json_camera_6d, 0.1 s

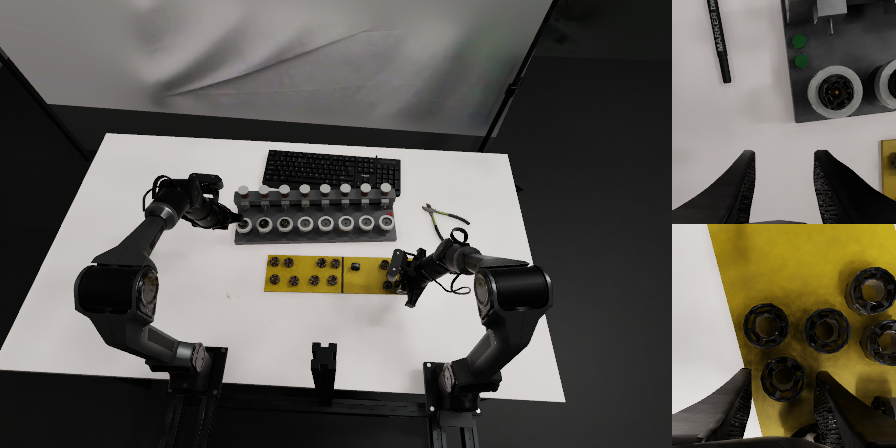R 181 164 1015, -34 42 84, 30 -80 52, 37. L -307 -1 971, 1 27 96, 99 9 -4, 33. Camera 983, 2 -50 -86
{"right": {"position": [0.181, 0.164, 1.015], "rotation": [-0.894, -0.425, -0.145, 0.298, -0.803, 0.516], "gripper": 0.037}, "left": {"position": [-0.307, -0.001, 0.971], "rotation": [0.100, -0.958, 0.269, 0.995, 0.094, -0.037], "gripper": 0.033}}

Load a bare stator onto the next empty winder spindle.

{"right": {"position": [0.178, 0.168, 1.021], "rotation": [-0.897, -0.419, -0.143, 0.289, -0.799, 0.527], "gripper": 0.037}, "left": {"position": [-0.307, -0.001, 0.971], "rotation": [0.100, -0.958, 0.269, 0.995, 0.093, -0.037], "gripper": 0.033}}
